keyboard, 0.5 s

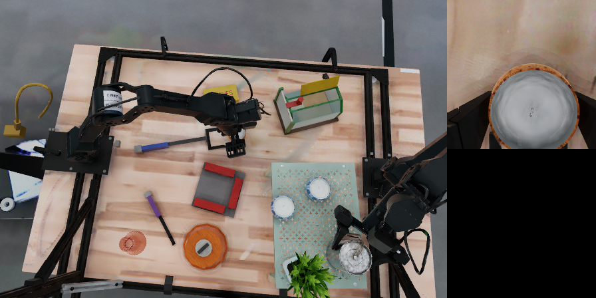R 307 799 -57, -50 51 -70, 82 1 -58, 79. L 47 980 304, 28 96 5, 17 0 -99, 62. Camera 1005, 1 97 25, 100 -1 0

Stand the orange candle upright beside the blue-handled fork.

L> f6 x13
